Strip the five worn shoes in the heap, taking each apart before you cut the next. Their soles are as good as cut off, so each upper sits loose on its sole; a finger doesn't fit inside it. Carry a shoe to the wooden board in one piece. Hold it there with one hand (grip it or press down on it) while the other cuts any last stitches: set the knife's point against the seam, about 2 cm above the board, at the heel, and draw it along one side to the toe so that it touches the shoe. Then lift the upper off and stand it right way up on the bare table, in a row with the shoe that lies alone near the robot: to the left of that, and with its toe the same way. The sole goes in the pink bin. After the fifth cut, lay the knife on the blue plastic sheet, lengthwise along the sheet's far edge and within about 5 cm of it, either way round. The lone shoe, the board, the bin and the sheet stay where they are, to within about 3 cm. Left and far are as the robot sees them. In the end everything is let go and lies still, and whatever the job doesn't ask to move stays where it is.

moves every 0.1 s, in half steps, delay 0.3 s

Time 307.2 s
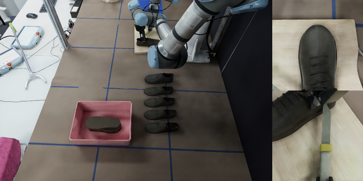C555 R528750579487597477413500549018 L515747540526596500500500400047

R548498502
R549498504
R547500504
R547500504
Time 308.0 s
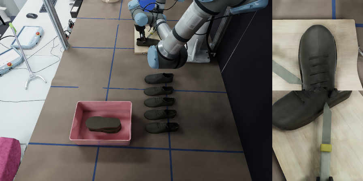C555 R539750580487597477413500549018 L515747540526596500500500400047

R545500506
R545500504
R547500504
R544500502
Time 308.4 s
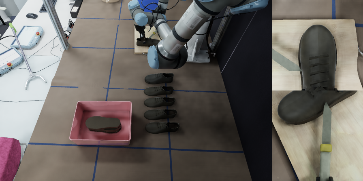C555 R544750581487597477413500549018 L515747540526596500500500400047

R546500500
R546500496
R544500496
R543500492
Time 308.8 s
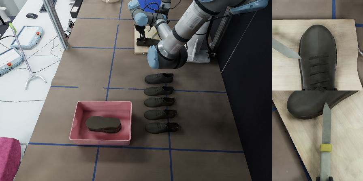C555 R549750582487597477413500549018 L515747540526596500500500400047

R545500490
R541500488
R541500482
R538502476
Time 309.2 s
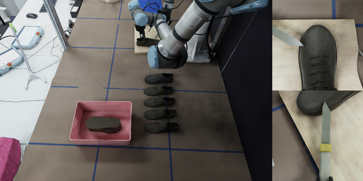C555 R555750581487596477413500549018 L515747540526596500500500400047

R534502475
R536500477
R537498483
R530490499
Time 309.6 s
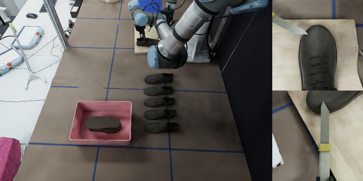C555 R560750579487597477413500549017 L515747540526596500500500400047

R523482512
R514478525
R509474533
R507474535
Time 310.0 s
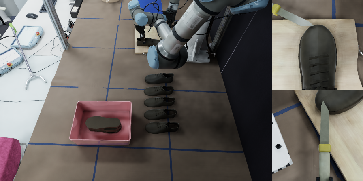C555 R564749577487596477413500549017 L515747540526596500500500400047

R505476532
R505476532 L500492500
R503474534 L500482500
R503474536 L500472500
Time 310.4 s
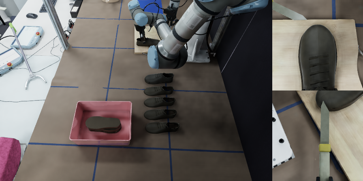C555 R565746581487597477413500549017 L515747540526596500500500400047

R503472538 L500464502
R504470540 L500460502
R504470540 L500460502
R504470540 L500458502
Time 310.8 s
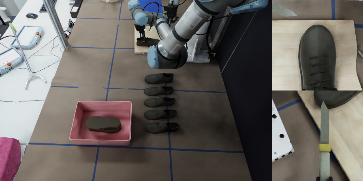C555 R565743585487596477413500549017 L515745540526596499500499400047

R503472536 L500462502
R502480526 L500470502
R502486518 L500480502
R501494510 L500488502
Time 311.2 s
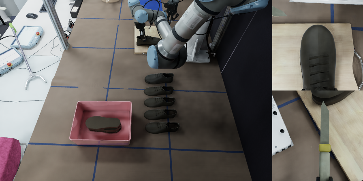C555 R566739590487596477413500549017 L515741540526596499500499400047

R500496504 L500492502
L500494502
L500496502
hold
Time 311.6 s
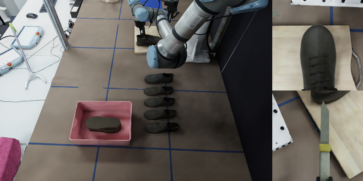C555 R566738592487596477413500549017 L515739540526596499500499400047

hold
hold
hold
hold
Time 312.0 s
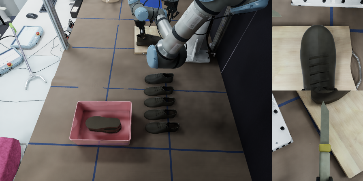C555 R566737592487597477413500549017 L515738541526596500500500400047

L499502494500498500490
L494504480500492502490
L490508459498484502490
L483512427496472504490
L479514397496462504490
L476512368497452506490
L474508342497442506490
L478498319497432506490
